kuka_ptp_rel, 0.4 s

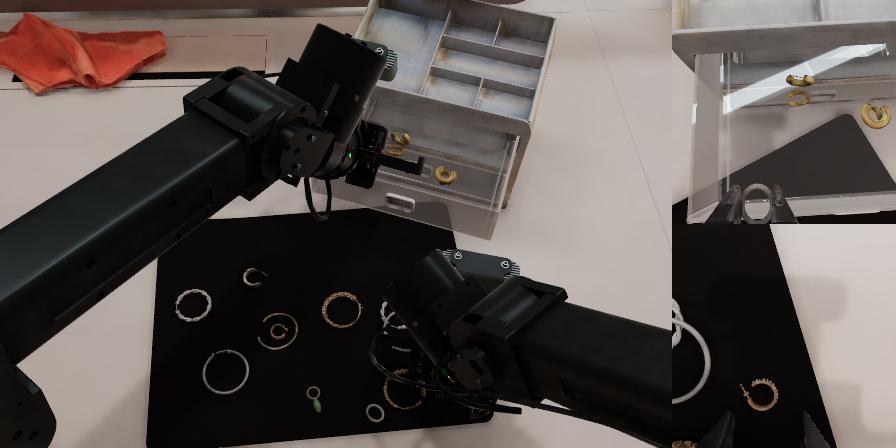R joints 38 94 54 -34 20 49, 292 -145 34, 40 -10 -91, -23 -97 1, 29. L joints -37 124 117 -41 -13 -13, 469 -32 165, 61 -24 -75, -36 -93 0, 16. Camera 0 -13 713, 56 -1 -83, -2 -100 -1

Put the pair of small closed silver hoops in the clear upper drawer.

R: PTP_REL {A1 8.19, A2 1.59, A3 1.69, A4 -3.19, A5 1.77, A6 7.47}
R: GRIP(29.1)
L: PTP_REL {A1 -0.05, A2 -0.08, A3 -0.18, A4 0.14, A5 0.00, A6 0.04}
L: GRIP(11.7)
